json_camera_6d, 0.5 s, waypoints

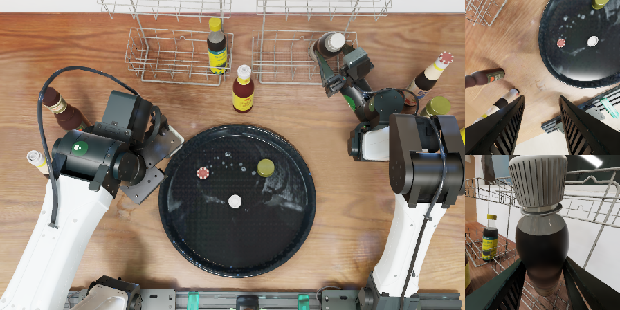R 211 -231 846, -50 -86 11, 85 -51 -9, 51. L -170 33 716, -2 11 99, 72 69 -6, 52. Camera 896, 0 -34 -94
{"right": {"position": [0.211, -0.231, 0.846], "rotation": [-0.131, -0.050, -0.990, 0.854, -0.513, -0.087], "gripper": 0.051}, "left": {"position": [-0.170, 0.033, 0.716], "rotation": [0.696, -0.711, 0.098, 0.717, 0.694, -0.061], "gripper": 0.052}}

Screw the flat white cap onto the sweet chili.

{"right": {"position": [0.216, -0.246, 0.878], "rotation": [-0.130, -0.039, -0.991, 0.859, -0.503, -0.093], "gripper": 0.009}, "left": {"position": [-0.029, 0.059, 0.791], "rotation": [0.678, -0.703, 0.216, 0.735, 0.650, -0.194], "gripper": 0.053}}
